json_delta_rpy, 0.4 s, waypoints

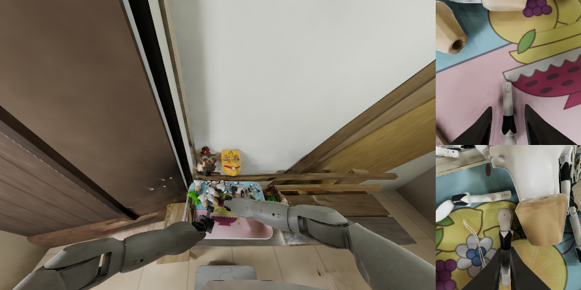R 523 -44 20, 44 -16 -88, -33 -94 0, 10. L 392 124 21, 44 -18 -88, -39 -92 -1, 35. Base. Camera 156 60 957, 72 0 -70, 0 -100 0

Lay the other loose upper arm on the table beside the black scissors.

{"right": {"position": {"x": -14.2, "y": 8.2, "z": 36.5}, "rotation": {"roll": 0.4, "pitch": 0.6, "yaw": 0.9}, "grip": 0.08}, "left": {"position": {"x": -15.9, "y": -1.4, "z": 32.4}, "rotation": {"roll": -0.4, "pitch": 0.6, "yaw": -0.5}, "grip": 0.40}, "base": {"forward": -0.2, "left": 0.0, "turn_left": 0.0}}
